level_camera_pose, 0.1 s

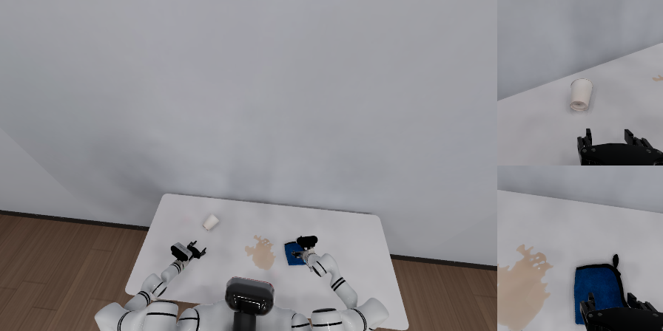R 295 1245 429, -4 88 47, 100 0 9, 59. L -246 1250 459, 36 59 73, 84 14 -53, 58. Camera 1322, 1 77 64, 100 -2 0
R574811357496588547600500509059 L438813365536559573584514447058

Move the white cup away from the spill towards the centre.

L439807370537564567578519440058
